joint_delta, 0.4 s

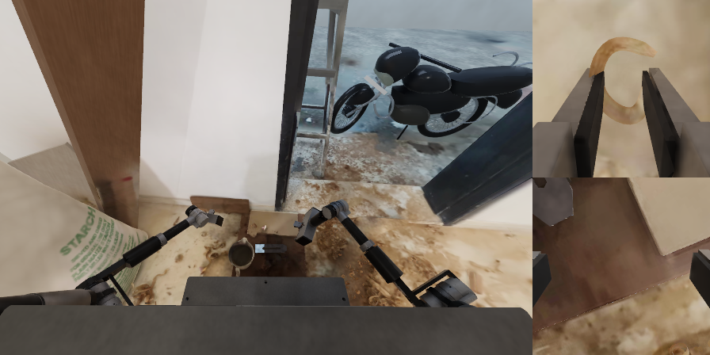R joints 119 -78 -125 -71 34 78 -39, 506 -163 140, 12 23 -97, 91 -42 1, 60. L joints -101 -82 132 -67 -6 56 -27, 604 297 56, 28 -6 -96, -21 -98 0, 15. Torso joints 91. Base. Camera 145 1 1020, 63 0 -77, 0 -100 0

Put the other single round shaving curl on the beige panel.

R500500500500500500500499 L480428550548554453503485
